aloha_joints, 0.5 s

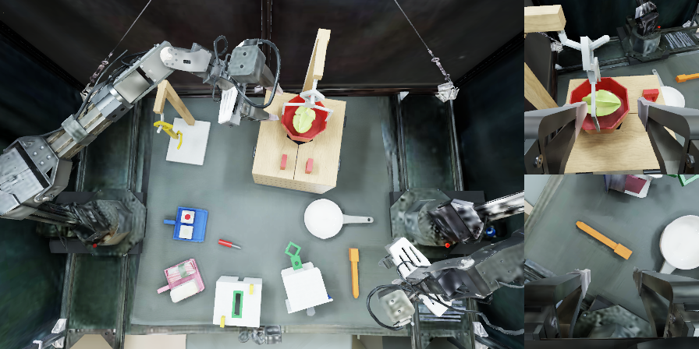R joints 30 -38 40 1 71 -1, -114 -280 212, -14 22 -97, 85 53 -1, 42. L joints 41 11 -16 -47 61 63, 236 -17 352, -15 -82 -55, -98 20 -4, 48. Camera -1 1 881, 17 2 -98, 0 -100 -2
[0.712, 0.185, -0.279, -0.820, 1.061, 1.099, 0.78, 0.521, -0.665, 0.699, 0.013, 1.244, -0.020, 0.68]

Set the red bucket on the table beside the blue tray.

[0.711, 0.297, -0.412, -0.849, 1.025, 1.064, 0.78, 0.521, -0.665, 0.699, 0.013, 1.244, -0.020, 0.68]
